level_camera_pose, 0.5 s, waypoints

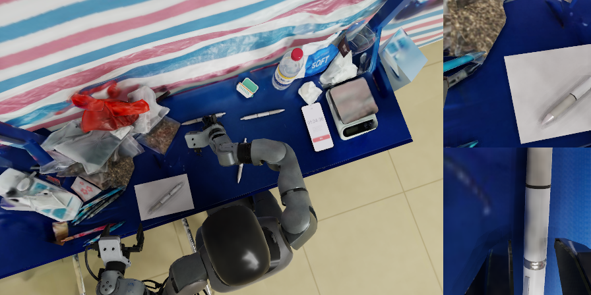R -48 1164 221, -31 77 56, -18 -63 75, 19. L -261 998 -104, 2 58 81, 100 -6 1, 82. Camera 1182, 0 99 11, 100 0 0
R488791305469577556482437575019 L435750224502558581600494501082

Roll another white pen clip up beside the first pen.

R487791307469576557481436575019
